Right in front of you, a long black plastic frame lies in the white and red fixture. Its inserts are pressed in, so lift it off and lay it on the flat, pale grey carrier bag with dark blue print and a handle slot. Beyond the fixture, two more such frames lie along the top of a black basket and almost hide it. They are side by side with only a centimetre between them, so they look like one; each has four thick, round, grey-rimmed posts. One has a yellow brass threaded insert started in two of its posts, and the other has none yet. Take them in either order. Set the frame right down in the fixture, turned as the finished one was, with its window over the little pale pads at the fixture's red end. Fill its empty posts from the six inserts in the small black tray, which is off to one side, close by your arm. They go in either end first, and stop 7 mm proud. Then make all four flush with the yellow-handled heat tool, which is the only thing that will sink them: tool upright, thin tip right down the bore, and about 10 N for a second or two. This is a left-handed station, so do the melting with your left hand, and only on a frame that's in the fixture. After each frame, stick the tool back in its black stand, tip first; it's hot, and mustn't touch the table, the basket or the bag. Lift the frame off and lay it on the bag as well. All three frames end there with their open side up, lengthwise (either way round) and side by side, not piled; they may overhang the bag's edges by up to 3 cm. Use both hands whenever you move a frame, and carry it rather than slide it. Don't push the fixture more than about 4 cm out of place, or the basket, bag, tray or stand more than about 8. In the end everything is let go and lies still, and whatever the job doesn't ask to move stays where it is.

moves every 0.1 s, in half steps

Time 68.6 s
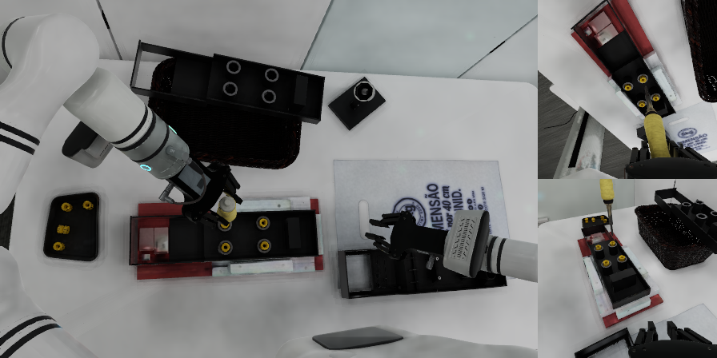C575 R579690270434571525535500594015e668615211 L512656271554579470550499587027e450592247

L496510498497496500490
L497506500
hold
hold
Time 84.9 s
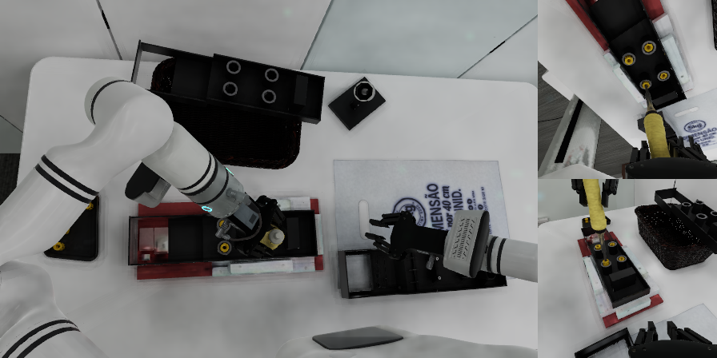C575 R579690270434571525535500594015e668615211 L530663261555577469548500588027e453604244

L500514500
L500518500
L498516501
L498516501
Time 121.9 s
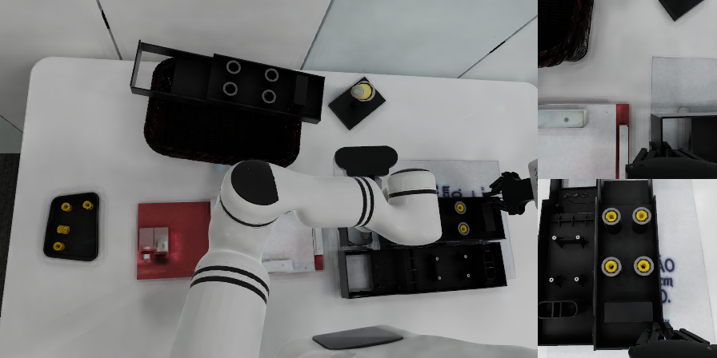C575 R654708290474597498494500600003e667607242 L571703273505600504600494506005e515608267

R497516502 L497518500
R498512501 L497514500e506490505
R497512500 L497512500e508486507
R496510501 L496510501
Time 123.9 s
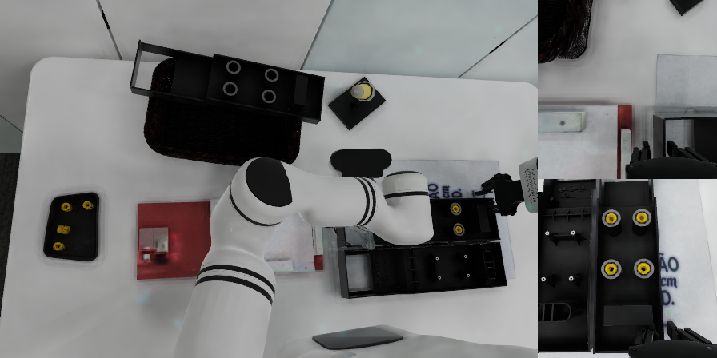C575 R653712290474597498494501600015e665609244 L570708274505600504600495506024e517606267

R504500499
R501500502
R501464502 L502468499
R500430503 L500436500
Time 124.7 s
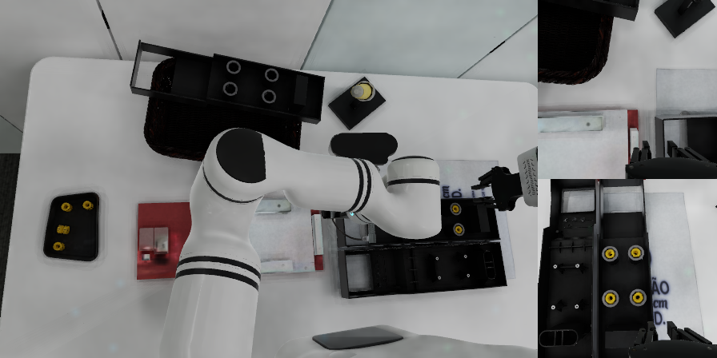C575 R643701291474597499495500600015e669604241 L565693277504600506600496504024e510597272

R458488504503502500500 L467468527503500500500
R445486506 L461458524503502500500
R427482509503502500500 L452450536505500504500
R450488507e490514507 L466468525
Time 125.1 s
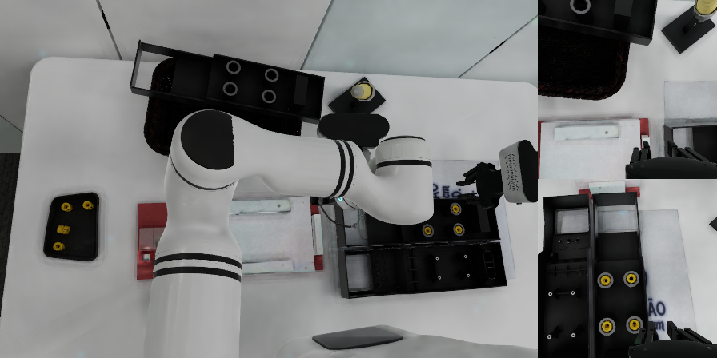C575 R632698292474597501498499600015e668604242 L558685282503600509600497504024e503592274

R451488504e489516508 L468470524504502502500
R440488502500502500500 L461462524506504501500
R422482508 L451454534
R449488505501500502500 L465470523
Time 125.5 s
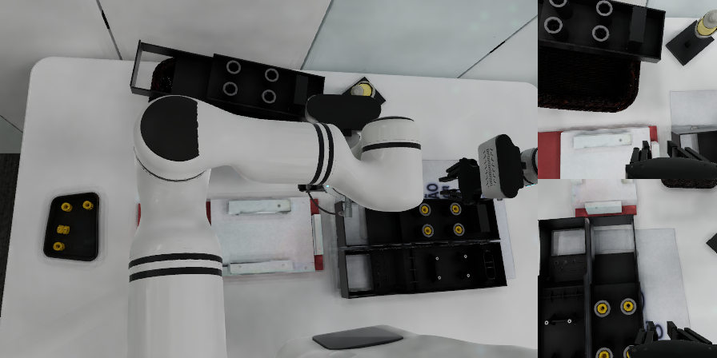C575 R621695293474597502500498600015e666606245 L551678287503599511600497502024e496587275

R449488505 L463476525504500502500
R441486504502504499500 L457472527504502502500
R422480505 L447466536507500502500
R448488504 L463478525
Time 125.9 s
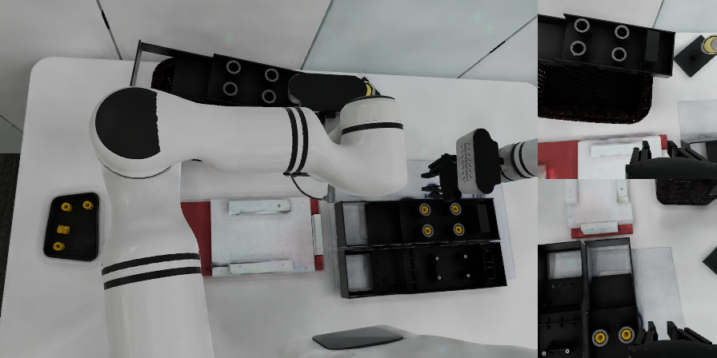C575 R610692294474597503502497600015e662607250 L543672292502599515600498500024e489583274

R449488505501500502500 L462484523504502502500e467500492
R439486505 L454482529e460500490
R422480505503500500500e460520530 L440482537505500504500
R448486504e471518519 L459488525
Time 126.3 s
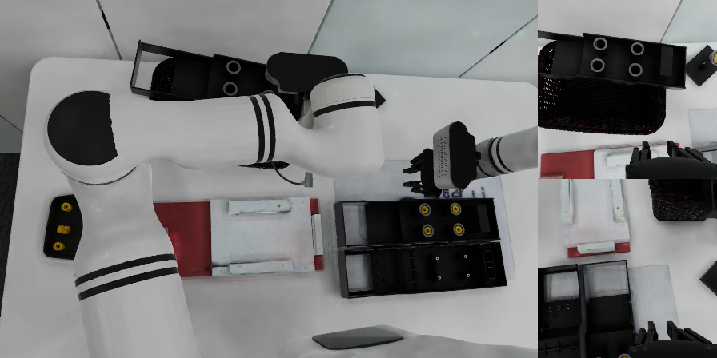C575 R598689295475597504504497600015e656609255 L535669297501598517600499499024e482582273

R445486503501500502500 L461492524504502502500
R438484506501504502500 L452492533506504501500
R420480507 L440492540506500501500
R448488501 L460494527
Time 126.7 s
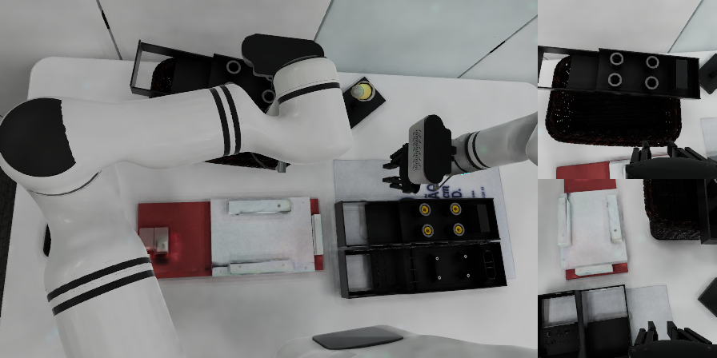C575 R587686296474596505505496600015e649610260 L526667303500598520600501496024e476580270

R450488502503500500500 L459498528506500501500
R441486504 L451502534506504501500
R419480505503500500500 L435504540507502502500
R447486502 L456504528
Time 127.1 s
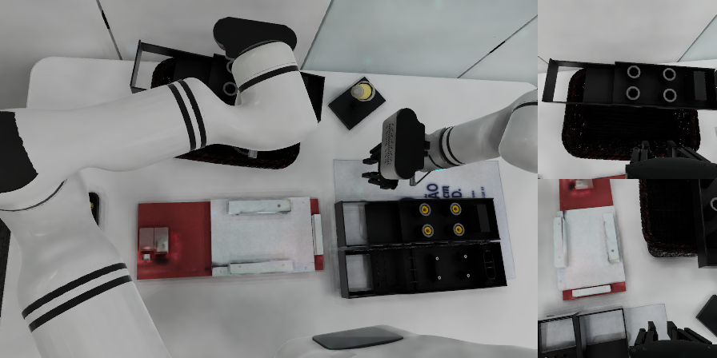C575 R576684298474596507507494600015e641610265 L517667310500597524600501494024e469580267

R448486501501500502500e455508516 L455504526504498502500
R441486504e444508519 L446506535506502501500
R421480504501502502500 L434506542507502502500e466514478
R446486500 L455504526e479514485
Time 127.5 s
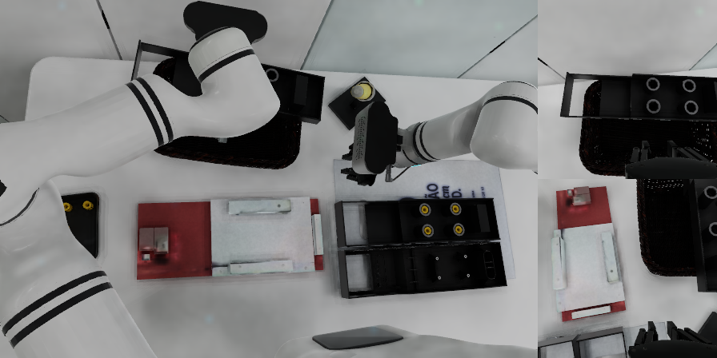C575 R564681298474596508509494599015e631611269 L507668316500596528600503492024e464581264

R452488508503500500500 L455506523504498502500
R447488516 L445508533507502502500
R433482517501502502500 L431506544507502502500
R453486510 L457504527
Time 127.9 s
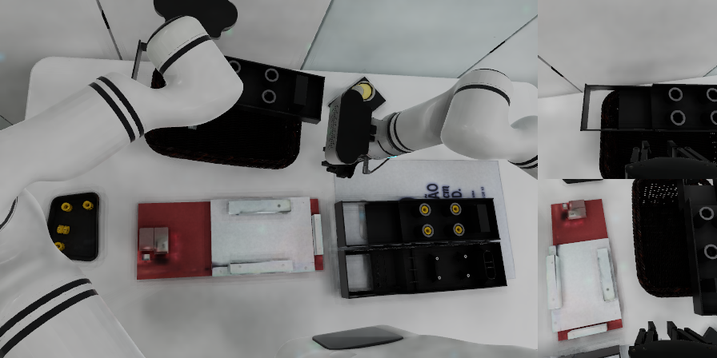C575 R555679301475596509511493599015e622608273 L497669323498595531599505490024e461582261

R469492525501502502500 L459504525504498502500
R479496545 L451506534506502501500
R472494556503502500500 L431508541507502502500
R478494531 L458504524
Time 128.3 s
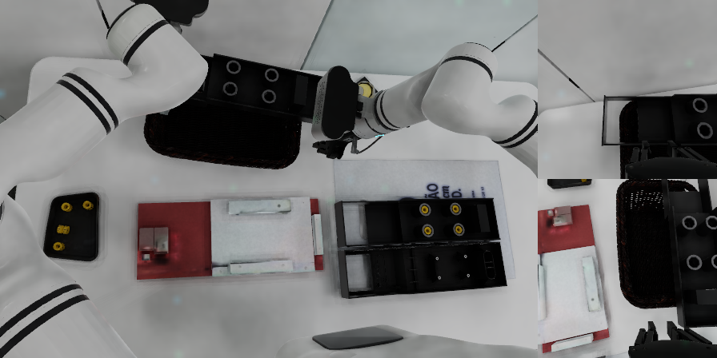C575 R551678310476596511513492599015e616605275 L488670329498594535599507489024e458583259

R485496536501502502500 L461504521503500500500
R492502556 L451504534506502501500
R493500568501504502500 L437508536507500502500
R488498544 L461506524
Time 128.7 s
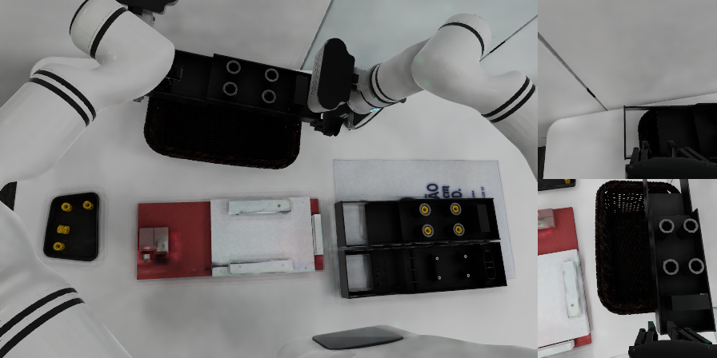C575 R551679321476596512514492599015e610601276 L478671335497592538599508488024e457584257

R489496516 L467504519503500500500
R490498500 L470504520504502499500
R493500498 L469504518e496516495
R495500496 L475504513
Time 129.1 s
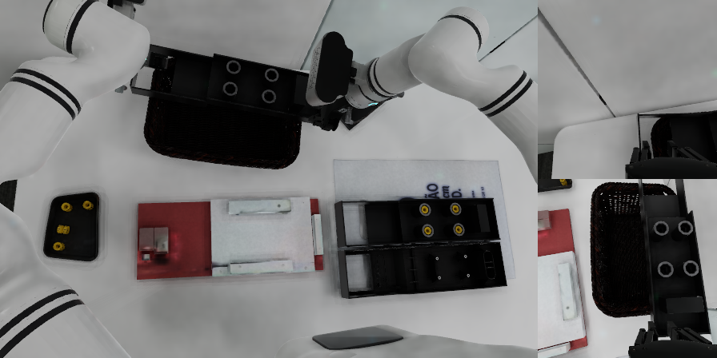C575 R550678322476596512515491599015e608600276 L473671340498591541599508487024e457586257

R495498496 L482506509501500502500
R496498498 L485506506
L486504508
L486504505
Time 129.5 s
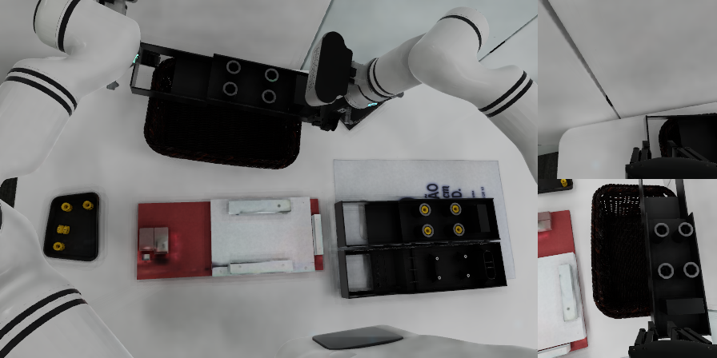C575 R550678322475596512514491599015e608600276 L470672341497591541599509487024e457587257

L492502506
L492500506502502499500
L490500507
L489502506
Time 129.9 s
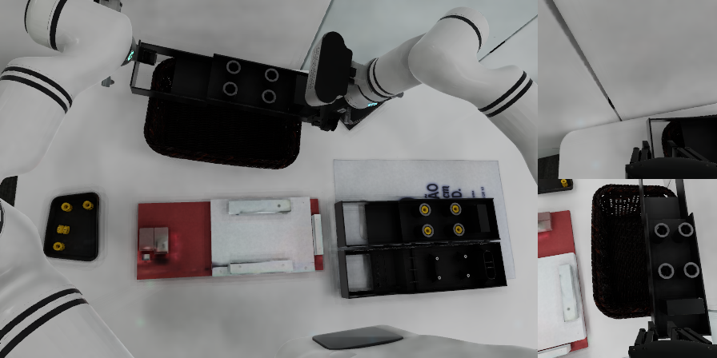C575 R550678322475596512514492599015e608600276 L468672342498591542599509486024e457587257

L494502502
hold
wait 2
R498518501496496505500 L499518506498496501500
R498532504494494509500 L497534510494494502500
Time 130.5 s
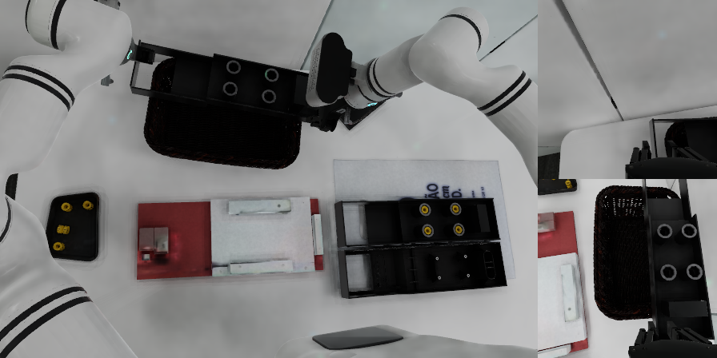C575 R549680322473596510512493599015e608600276 L467674343496591541599509488024e459588258

R501534504494496509500 L499538508491496502500
R497520502496498505500 L505522504
R498516501 L506518498
R497514502 L499520498
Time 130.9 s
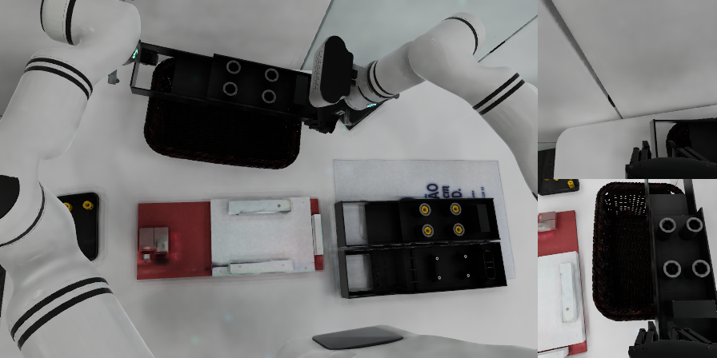C575 R549685323470595507511496599015e607602275 L468679344496592538599509489024e463591261

R498516501 L496522498
R501514502 L495518496
R501512502 L495514496
R502512503 L493514498
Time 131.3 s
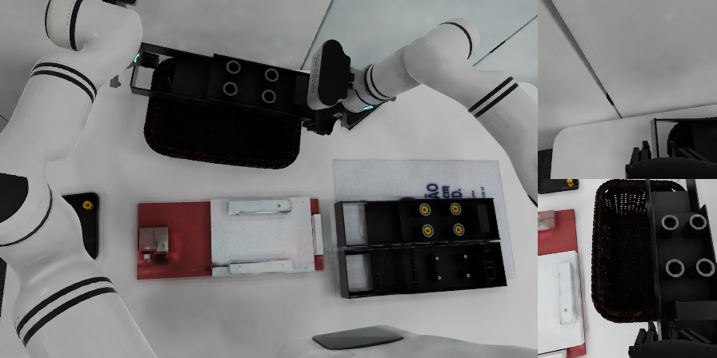C575 R549687323469595507511496599015e606603275 L468682344496592538599509489024e464593262

R501508502 L496512498
R501508502 L496512498
R501510502 L493512498
R504510502 L495510496
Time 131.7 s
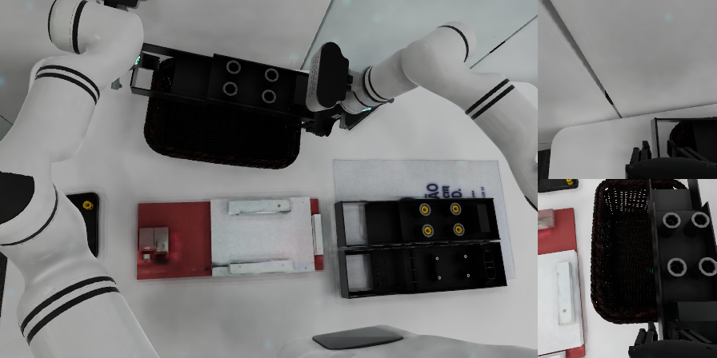C575 R549688322469595507511496599015e606603275 L468684344496592538599509489024e465594262

R504506502500500500484 L495506496498498501476
R502502503500500500484 L496504498498498501476
R501502502500500500493 L496502498500500500487
hold
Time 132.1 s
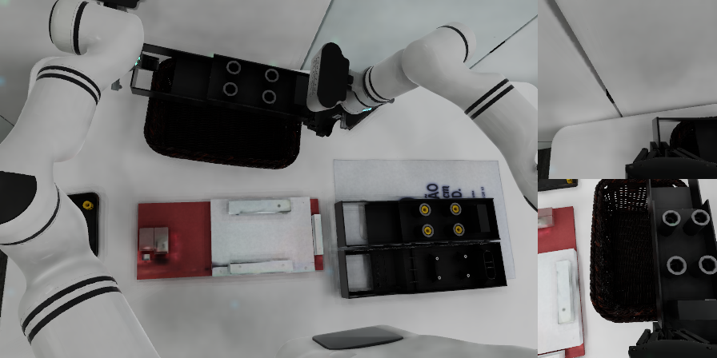C575 R549689323469595507511497599003e606603275 L468684344496592538599509489003e465594262

hold
hold
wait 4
R500476500 L499476498
R499450498 L499452496
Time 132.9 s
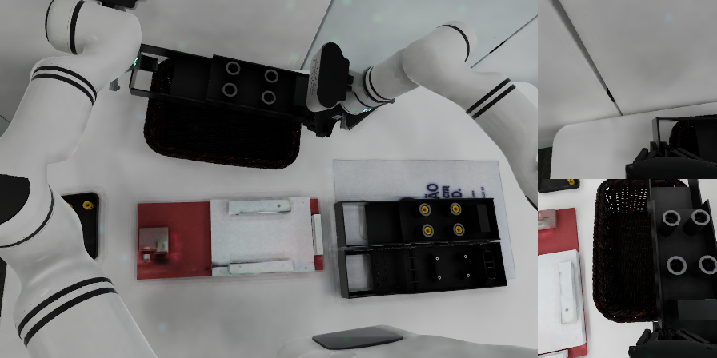C575 R549687322469595506511497599003e607603275 L467682343496593537599509489003e463593260

R504450482502498499498 L497454472500496500498
R504462462502496499498 L499468448
R504482448499494498498 L495492429498496497498
R502490449500494497498 L494500428498494497498
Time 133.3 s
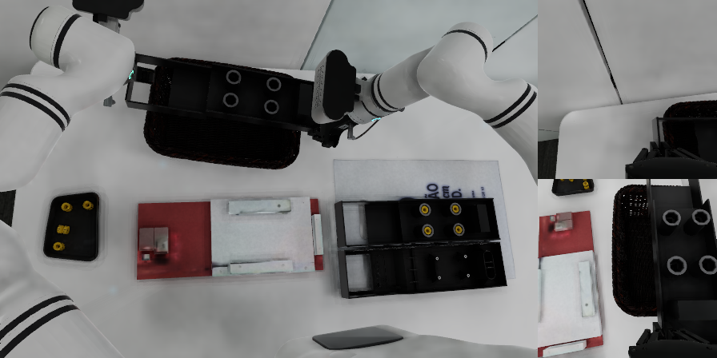C575 R550681313471596505508497600003e613604275 L467677332496593537599508492003e454588253

R502494452500494497498 L494504435499494498498
R502494452500494500498 L496504434500496497498e463502450
R502494449499494498498 L496504431500496497498e464502445
R503494450 L494506432498494497498
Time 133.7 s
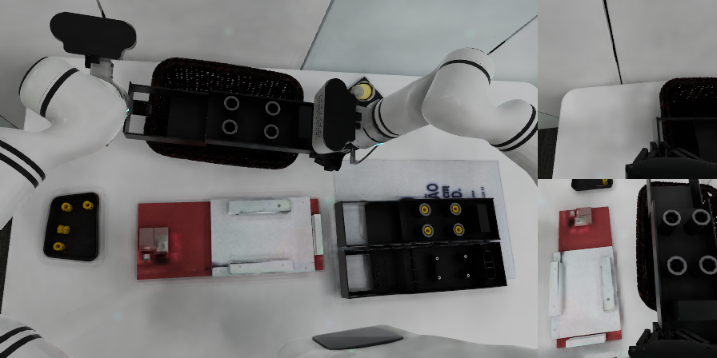C575 R550680302473596503505498600003e617607273 L467678318496593536600506495003e446587243

R500492450500496497498 L496504434498494497498
R500494450500494497498 L496504431500494497498
R503494453500494497498 L496506434500496497498
R502496452499494498498 L497504435499496498498
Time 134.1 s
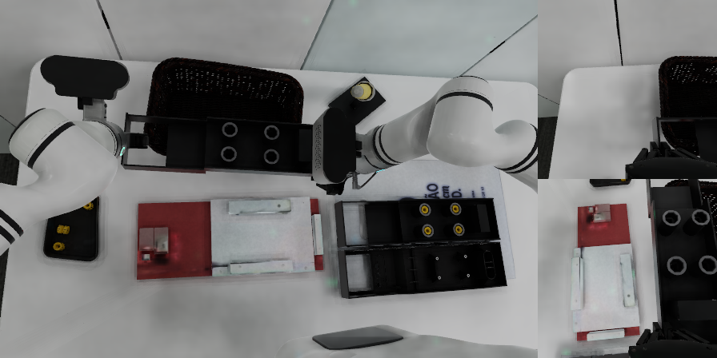C575 R550679291475597501501499600003e619610272 L467679304497594535600504499003e442585233

R499494448e502520489 L496504431499494498498
R499496448499496498498e499520488 L496504434499494498498
R499496448499494498498 L496506434498494497498
R499498448 L496508434
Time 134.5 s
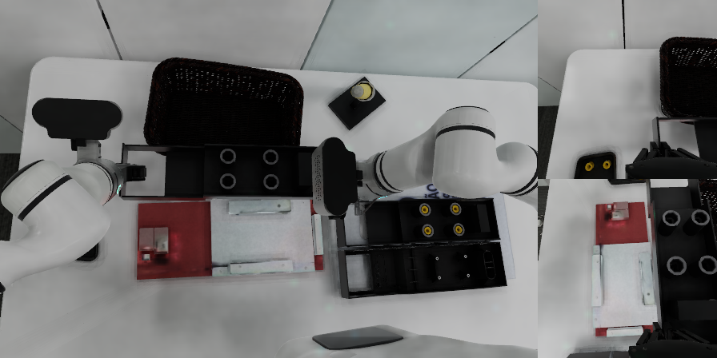C575 R551678280476597500498500600003e619613270 L467680291498594534600502502003e439582224

R500500450500494497498 L497508435499496498498
R500512453 L496518438499496498498
R502522452 L499530438500496497498
R503524458500496500498 L501530447
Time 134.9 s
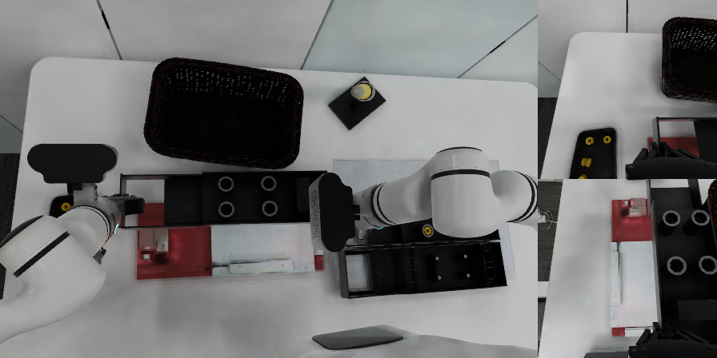C575 R551681270477597499495500600003e619616268 L466684278498594533600500505003e438583214

R504536462 L501540454
R504548465e510516487 L501550462
R505548464e510514487 L505552459
R505526484 L503530480
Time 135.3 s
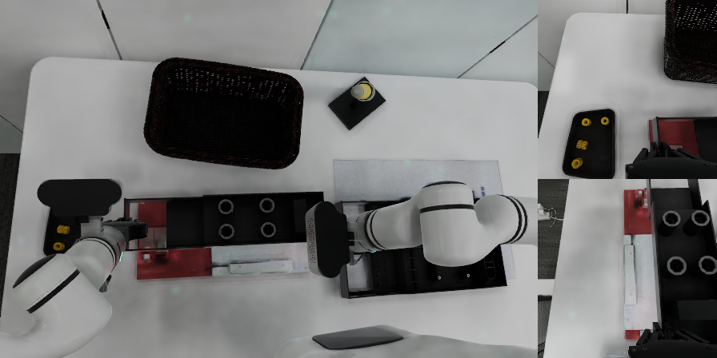C575 R551690263477597498494500600003e621620265 L467693270498594533600500505003e439589207

R503522488 L502526486
R500526487 L499528486
R501526482e500502497 L501530482
R500522487e501496502 L500522487
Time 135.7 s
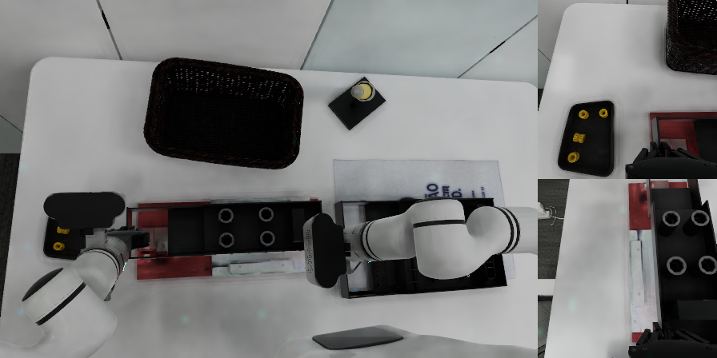C575 R551695259477597498494500600003e622622263 L467698267498594533600500505003e440593204

R502516493 L501518492
R502512496 L501514494
R502510496 L501512494
R500510497 L499512496
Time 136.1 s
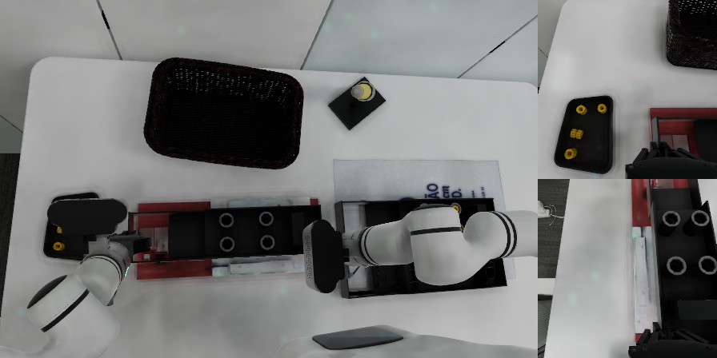C575 R552698258477597498494500600003e622622263 L468701266498594533600500505003e441595202

R500508497e498492507 L499510496
R500508497e497490510 L499510496
R502508499 L501510494
R502506499 L500508497
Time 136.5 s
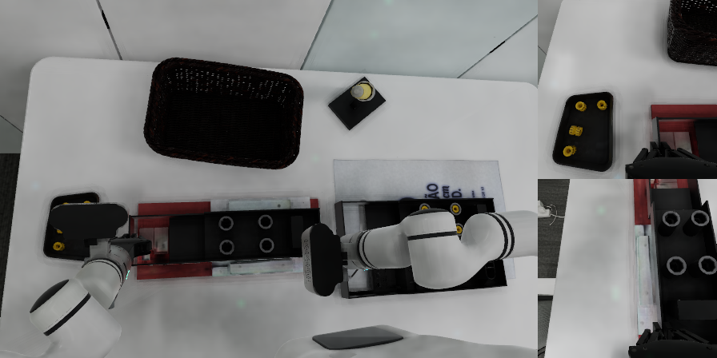C575 R552699257477597498494500600003e623621263 L468702264498594533600500505003e441596201

hold
hold
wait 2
R500502503 L498504501
R500508500 L498506501498498501498
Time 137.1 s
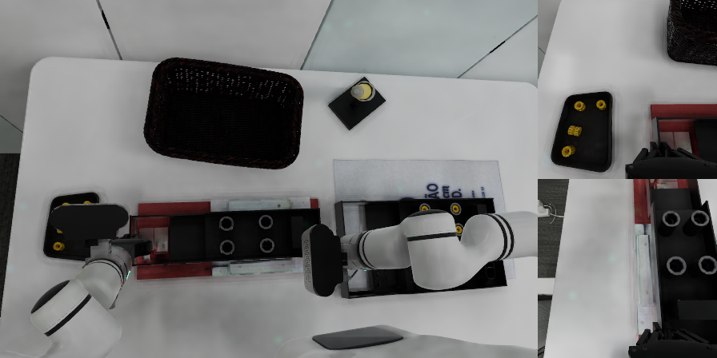C575 R552700257477597499494500600003e623621263 L468703264498594533600500505003e441597201

R500510500 L497506500
R500510500 L497508500
R500510500e498492507 L500510500
R500512500e499490508 L500512500
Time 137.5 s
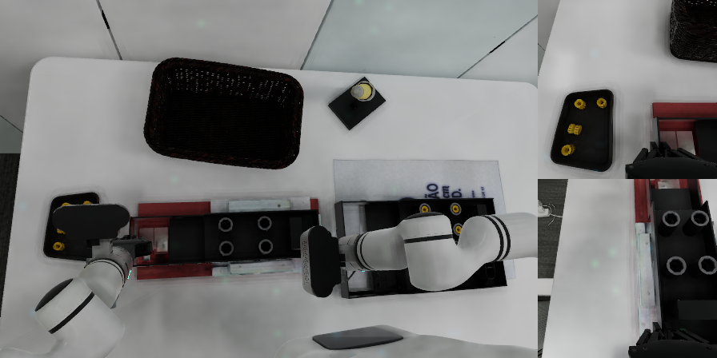C575 R552702257477597499494500600003e623622263 L467705264498595532600501506003e442598201

R502508503 L501508502
R500508503 L500506503
R498508501 L497508502
R497510500 L496510501
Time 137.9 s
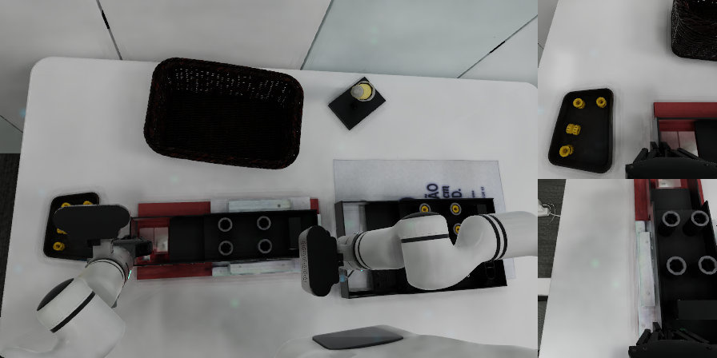C575 R551704257477597499494500600003e622621264 L467707264498595533600500506003e442600201

R498508501 L496508501
R498508501 L498508501
R500510500e496492508 L498508501
R500508500e497490510 L500508500
